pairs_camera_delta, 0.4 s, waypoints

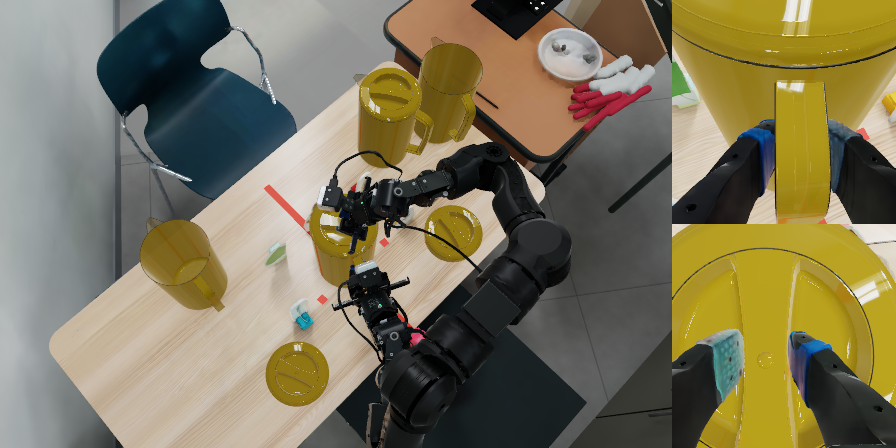R 10 -2 1233, -46 23 86, 22 -91 35, 20. L 49 91 1246, -29 -63 72, 94 -33 10, 17. Camera 1415, 0 -36 -93

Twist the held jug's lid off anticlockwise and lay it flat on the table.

R: position x=+1 y=+0 z=+1 rotation rx=+0.1 ry=-5.9 rz=-15.3 grip=-20 | L: position x=+0 y=+0 z=+0 rotation rx=-0.1 ry=+0.1 rz=+0.0 grip=-17
